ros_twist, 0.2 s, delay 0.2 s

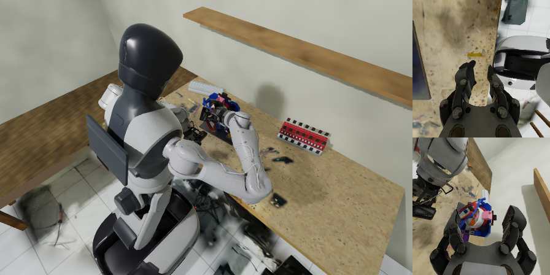R 366 -38 392, 15 94 -30, 58 16 80, 100. L 268 -17 105, 5 -52 -85, -99 -11 1, 24. Camera -269 -590 1164, 47 43 -77, 67 -74 0

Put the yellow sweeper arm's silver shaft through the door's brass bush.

right_twist: {linear: {x: 0.000, y: 0.000, z: 0.000}, angular: {x: 0.00, y: 0.00, z: 0.00}}
right_gripper: {position: 0.100}
left_twist: {linear: {x: -0.010, y: -0.019, z: -0.018}, angular: {x: 0.04, y: 0.01, z: -0.02}}
left_gripper: {position: 0.025}
